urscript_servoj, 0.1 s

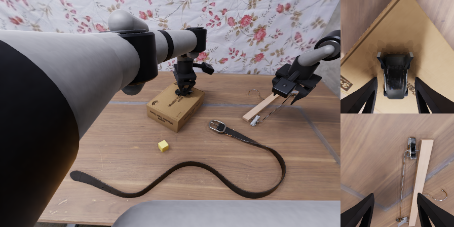R joints -78 65 -74 -86 -12 -26 -70, 495 -324 151, 6 -7 -100, 77 64 0, 54. L joints -73 -7 -67 -39 -1 45 -72, 613 2 85, 0 0 -100, -98 -17 0, 46. Torso joints 640. Base. Camera 66 61 503, 70 -1 -71, 0 -100 2
servoj([-1.3536, 1.1264, -1.2870, -1.4942, -0.2182, -0.4521, -1.2209]) # right
rq_move(102) # right
servoj([-1.2735, -0.1299, -1.1669, -0.6727, -0.0184, 0.7842, -1.2620]) # left
rq_move(123) # left
set_torso([0.640])
set_base([0.000, 0.000, 0.0000])

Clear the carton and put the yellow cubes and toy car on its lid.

rq_move(101) # right
servoj([-1.2780, -0.1269, -1.1669, -0.6774, -0.0170, 0.7883, -1.2633]) # left
rq_move(119) # left
set_base([0.000, 0.000, 0.0007])
